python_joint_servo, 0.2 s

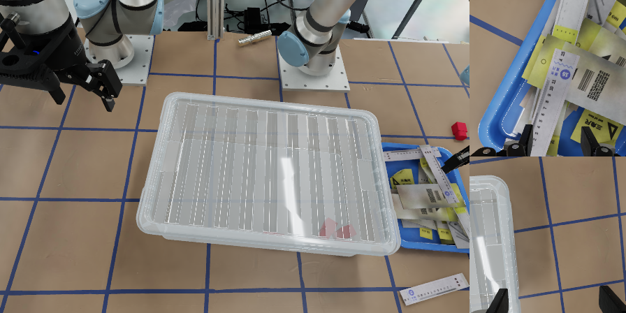R joints 91 -88 84 -88 -90 10, 512 -229 380, 2 0 -100, -15 -99 -1, 88. L joints -46 -107 -105 -58 91 19, 489 669 120, -1 2 -100, 41 -91 -2, 51. Camera 870 7 830, -49 6 -87, 2 100 6
right.servo_j([1.596, -1.544, 1.461, -1.532, -1.570, 0.183])
right.gripper.move(0.088)
left.servo_j([-0.802, -1.868, -1.832, -1.006, 1.587, 0.338])
left.gripper.move(0.051)

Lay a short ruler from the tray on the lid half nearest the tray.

left.servo_j([-0.786, -1.925, -1.874, -0.905, 1.592, 0.650])
